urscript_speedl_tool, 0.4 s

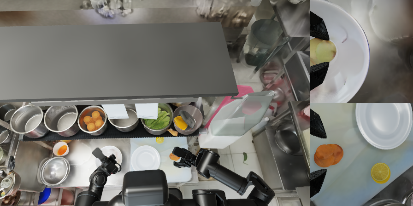R 147 1333 267, -35 90 28, 47 -9 88, 62. L -319 1392 256, -28 91 30, 68 -3 73, 46. Camera 1411, 0 90 45, 100 0 0

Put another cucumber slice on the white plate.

speedl(in_tool([0.000, 0.000, 0.000, 0.00, 0.00, 0.00]), a=5) # right
rq_move(85) # right
speedl(in_tool([0.016, 0.003, -0.042, -0.08, -0.02, 0.21]), a=5) # left
rq_move(140) # left
